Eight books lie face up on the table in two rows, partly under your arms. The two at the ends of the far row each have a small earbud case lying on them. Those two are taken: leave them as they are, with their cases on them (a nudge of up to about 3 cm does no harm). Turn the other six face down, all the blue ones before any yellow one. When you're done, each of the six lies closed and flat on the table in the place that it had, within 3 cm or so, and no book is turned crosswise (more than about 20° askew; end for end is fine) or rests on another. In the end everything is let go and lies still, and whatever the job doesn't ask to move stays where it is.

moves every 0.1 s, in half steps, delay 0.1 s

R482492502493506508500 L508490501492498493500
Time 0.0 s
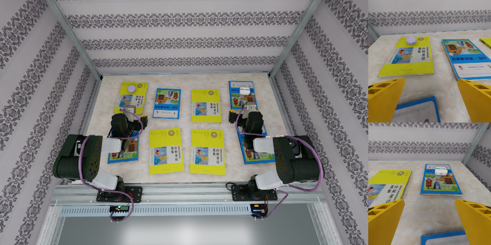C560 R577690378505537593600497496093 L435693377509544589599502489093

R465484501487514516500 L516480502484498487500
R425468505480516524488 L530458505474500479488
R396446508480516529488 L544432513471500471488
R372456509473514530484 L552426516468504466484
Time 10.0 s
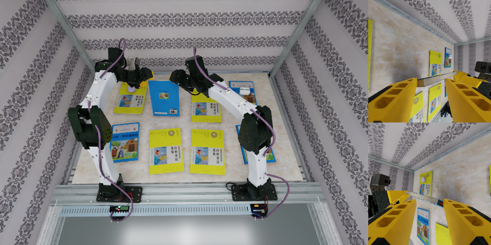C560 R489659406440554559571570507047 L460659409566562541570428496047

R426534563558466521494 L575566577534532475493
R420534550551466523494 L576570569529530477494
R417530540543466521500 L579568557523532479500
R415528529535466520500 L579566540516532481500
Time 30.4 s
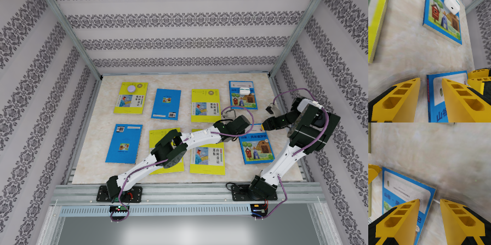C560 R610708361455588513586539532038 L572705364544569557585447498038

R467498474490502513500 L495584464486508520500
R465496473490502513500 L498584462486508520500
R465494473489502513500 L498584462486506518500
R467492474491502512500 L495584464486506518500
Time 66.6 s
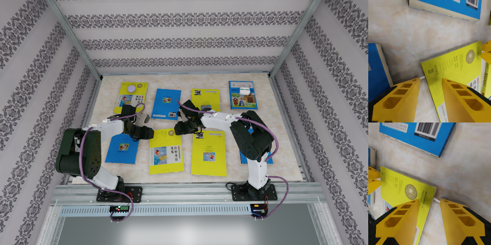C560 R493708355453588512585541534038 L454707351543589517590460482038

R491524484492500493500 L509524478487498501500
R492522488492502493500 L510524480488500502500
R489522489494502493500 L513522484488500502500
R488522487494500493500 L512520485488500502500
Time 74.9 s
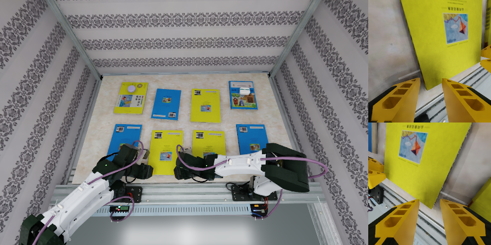C560 R496707302453587514586541532038 L456707304544589514588460475038

R515412543 L498416521493510495500
R525394557510510497500 L495406530498502495500
R542390562516520498500 L489406532502496494500
R564390566524536494505 L477404547516482498505
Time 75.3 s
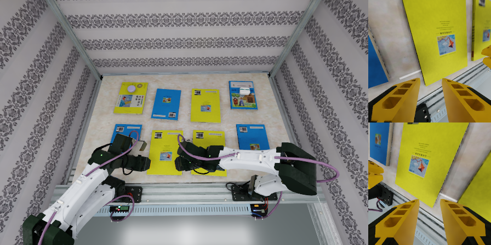C560 R496695309452586518586542530038 L455695311544588517589460476038

R579388577531550493505 L466404564525470501505
R586406588538558485513 L465412589537464510513
R587422595541562478511 L467420612547458517510
R588448599547560458522 L470428624558458527522
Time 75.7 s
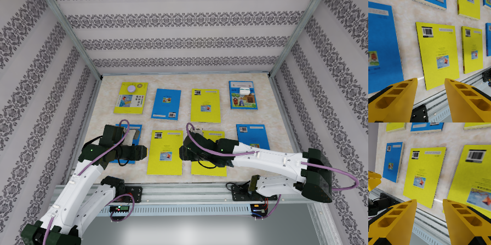C560 R504680319458582538591538518050 L451683322539586534592465483050

R589460602553560443517 L474424630567458537518
R576470597553546433525 L482446616564472545525
R569476587552532428517 L484466601562482550517
R556478565541520441516 L487478577551490540515
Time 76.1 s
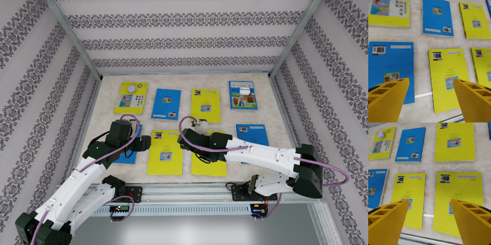C560 R511675332487578561599515502081 L450678336518580557598487487082

R545478550534512453508 L490492552538496530508
R526486526519506473500 L491490529522496515500
R513494511509502488500 L499488514511498504500
R509494506505502493500 L502490507506498500500
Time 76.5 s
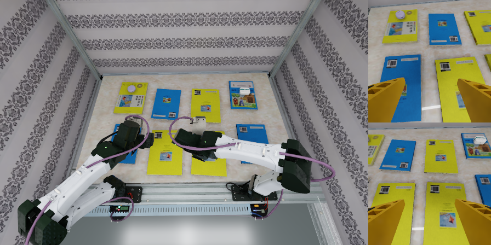C560 R515676338503571570600498498093 L449679342507573568599502488093

R511494504505502493500 L502492505
R511494504505502493500 L502492507
R510494506505502493500 L500492506
R510494506505502493500 L500492506
R511494504505502493500 L500492506
R511494504505502493500 L500492506
R511494504505502493500 L500492506
R511494504505502493500 L500492506
R511494504505502493500 L500492504
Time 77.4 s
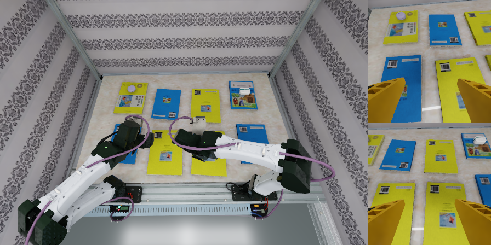C560 R515676338503571570600498498093 L449679342506573568599502488093

R510494506505502493500 L501494503
R509494504505502493500 L501494503
R509496504505502493500 L501496503
R507496503502500494500 L501496503
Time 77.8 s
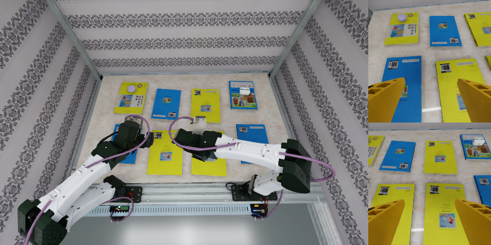C560 R515675338504570571600498497093 L449678342506572569599503488093

R507498503 L501496503
R507498503 L502496501
R506498500
R506498500
R506498500
R506498500
R506498500
R506498500
R506498502
R504498501
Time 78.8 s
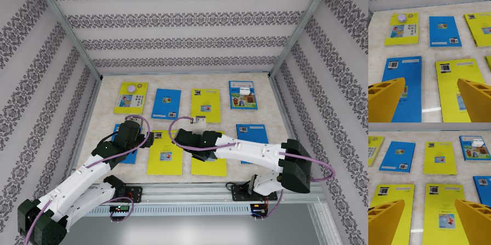C560 R515675339504570572600497497093 L449678342506572569599503488093

hold
hold
hold
hold
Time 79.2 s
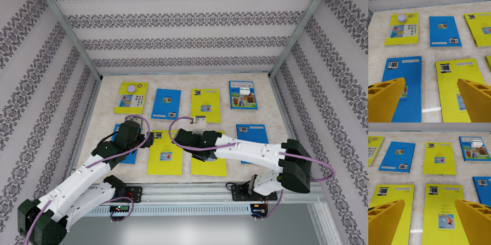C560 R515675339504570572600497497093 L449678342506572569599503488093

hold
hold
hold
hold
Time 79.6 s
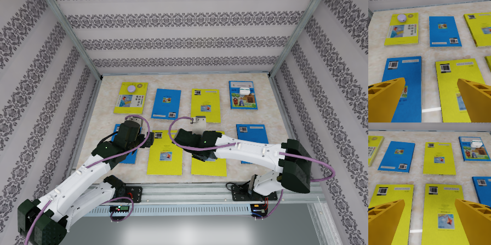C560 R516675339505570572600496497093 L449678342506572569599503488093

hold
hold
hold
hold
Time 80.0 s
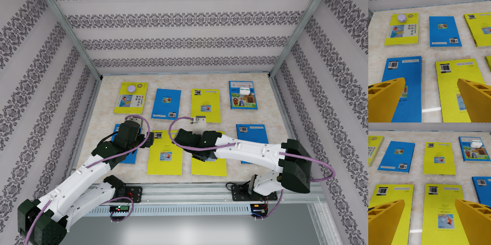C560 R516675339505570572600496497093 L449678342506572569599503488093

done
